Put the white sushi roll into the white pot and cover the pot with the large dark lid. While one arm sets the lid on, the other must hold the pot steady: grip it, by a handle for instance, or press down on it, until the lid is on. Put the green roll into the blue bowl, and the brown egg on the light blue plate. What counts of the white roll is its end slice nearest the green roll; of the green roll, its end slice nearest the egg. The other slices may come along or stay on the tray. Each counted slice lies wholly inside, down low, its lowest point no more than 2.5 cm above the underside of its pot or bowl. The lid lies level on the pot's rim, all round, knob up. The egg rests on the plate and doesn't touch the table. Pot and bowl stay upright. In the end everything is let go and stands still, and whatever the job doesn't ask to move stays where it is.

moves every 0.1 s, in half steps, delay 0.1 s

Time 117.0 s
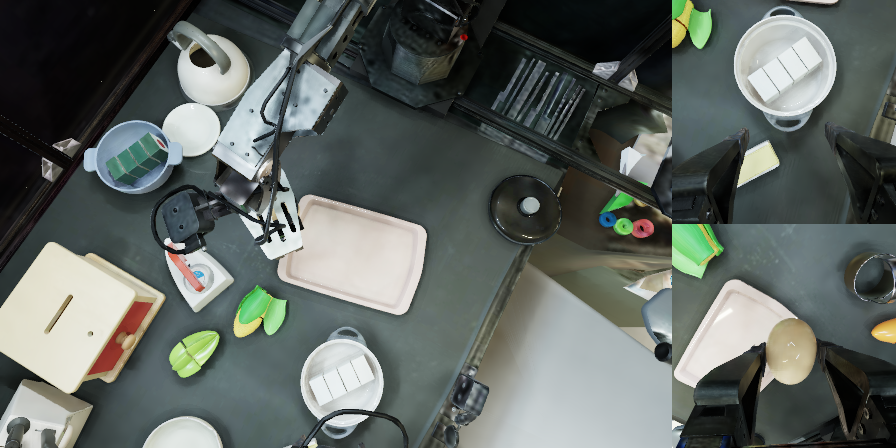C577 R476651288498600501461498592040 L499657213510585552599497486069

R455484547496486501500 L501538502
R451484551496480501500 L503544501
R440484561496478501500 L501552502
R452488550498486501500 L500540500
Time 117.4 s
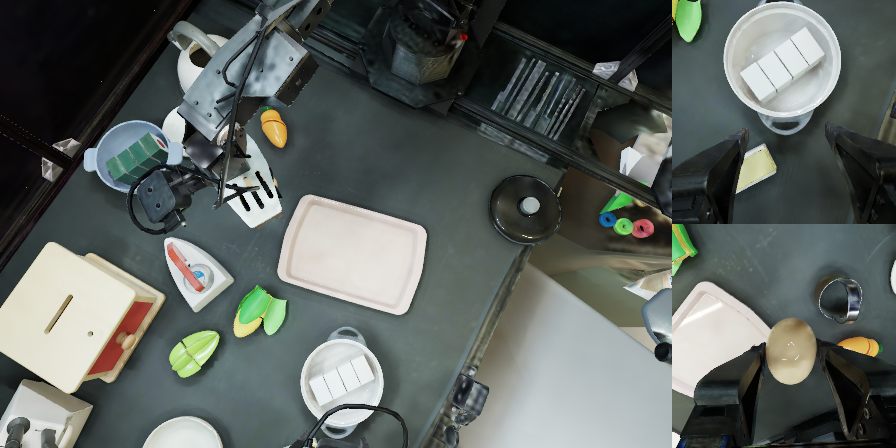C577 R468650296499600500449499586040 L500663213510585552599497486069

R454488549498486501500 L497530503
R451490551496480501500 L496524506
R439490559496478501500 L494526507
R451490546496488501500 L494520507
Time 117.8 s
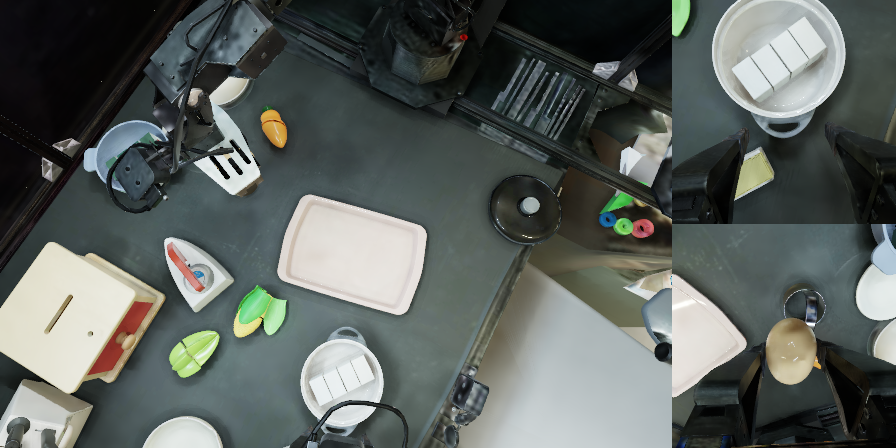C577 R461649305499600500438499578040 L500667213511585552599497485069

R450492544496488501500 L493514509
R445494546496480501500 L493508511
R436498558496478501500 L492508514
R448498545496486501500 L493508511
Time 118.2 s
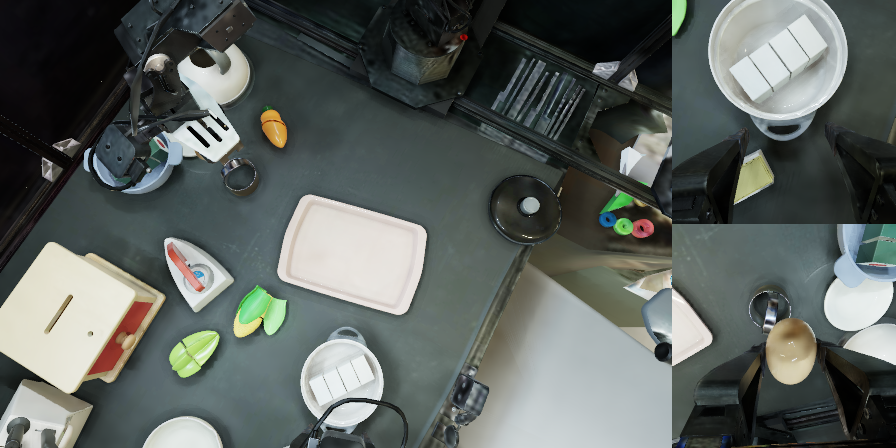C577 R453649314500600499428500570040 L500668213511585552599497485069

R450498544498486501500 L494506513
R447498546498482501500 L497506514
R442498551496482501500 L496504517
R447500547496486501500 L499504515
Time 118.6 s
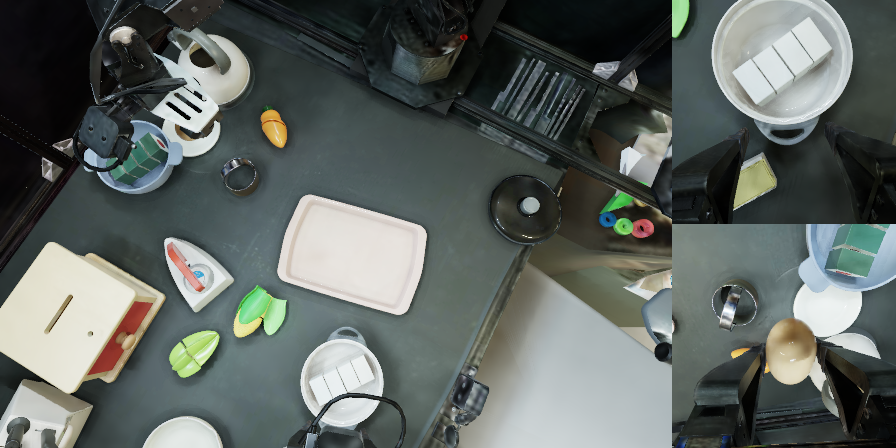C577 R444650323500600499420501559040 L500669215510585552599498485069

R459508534496488501500 L500502513
R470514522497488503500 L504502509
R475516518497488503500 L504500509
R478514515497490503500 L504500509
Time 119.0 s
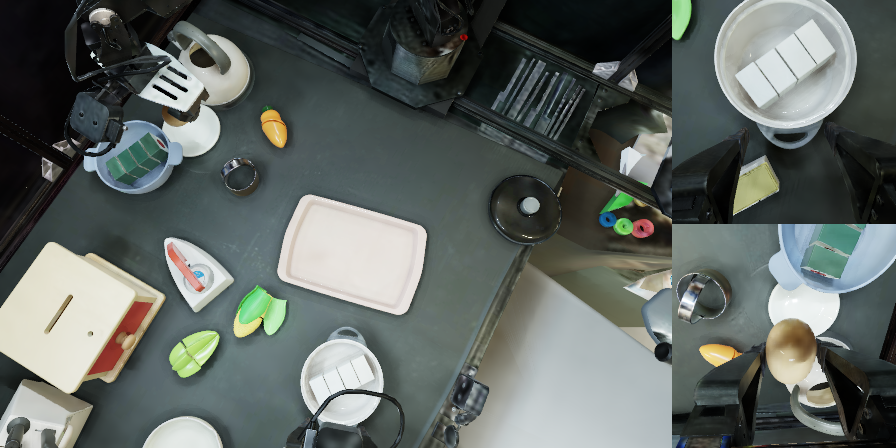C577 R440653328500600499415501553040 L499669215510585552599498485069

R482512515498494501500 L504500509
R484512514498494501500 L504500509
R485510512 L504502509
R485510512498496501500 L505502509
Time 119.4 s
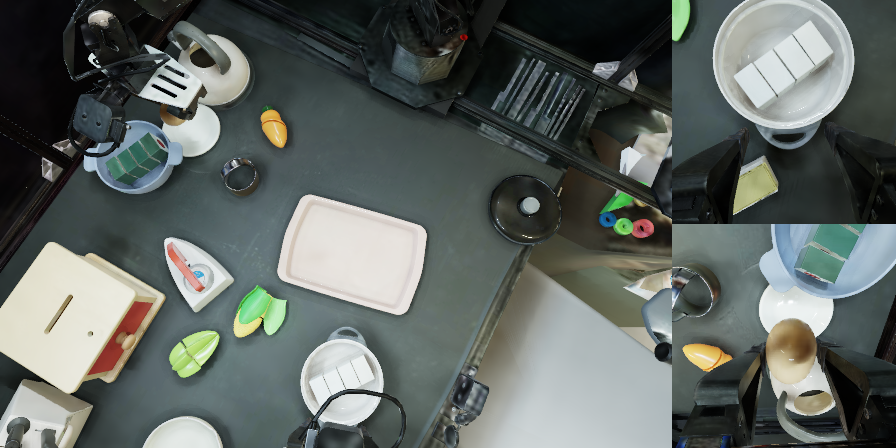C577 R438655329500600499412501548040 L500669215510585552599498485069

R485510512498494501500 L504500509
R487506511 L504500509
R488502509 L504500509
R489498506 L502500510
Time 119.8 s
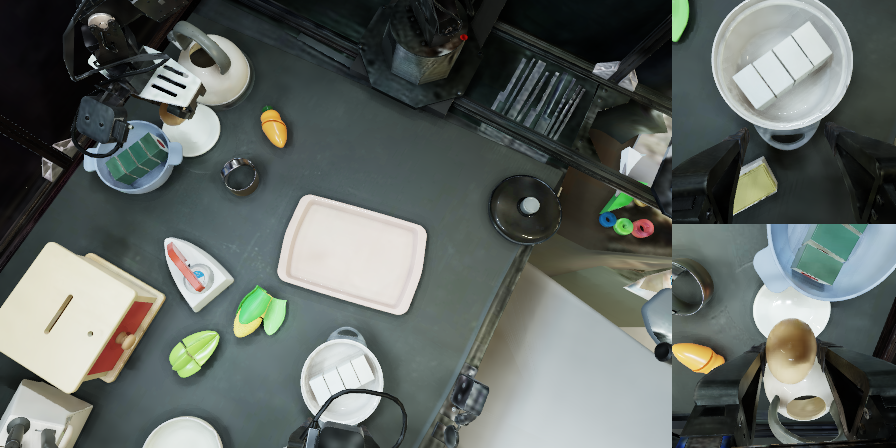C577 R437657330500600499411501545040 L500669215510585552599498485069

R491496505 L501502508
R491496505 L501502508
R491494505 L501502508
R491494505 L501502508
R493496505 L501502508
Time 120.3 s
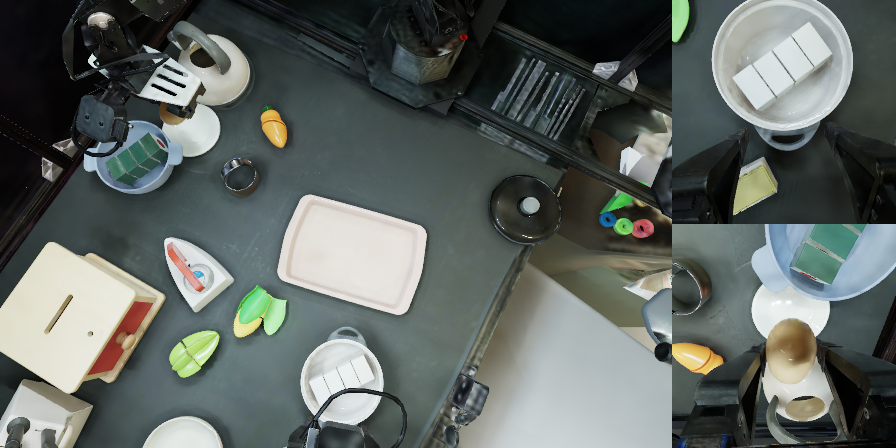C577 R437658331500600498411501545040 L500669215510585552599498485069

R494496502 L501502508
R497496499 L501500508
R497496499 L501500504
hold
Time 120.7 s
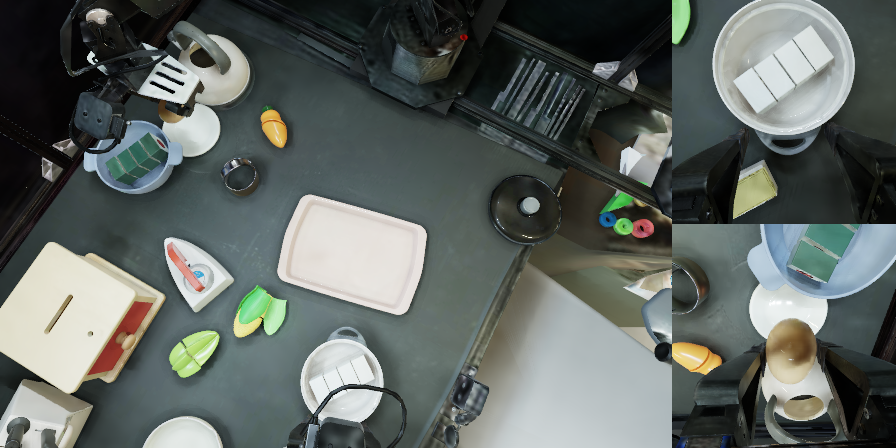C577 R436657331500600498411501545040 L500669216509585552599498486069

hold
R497496499
R497496499
R497496499
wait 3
R502510499
R504520500
R507540502
R510556503
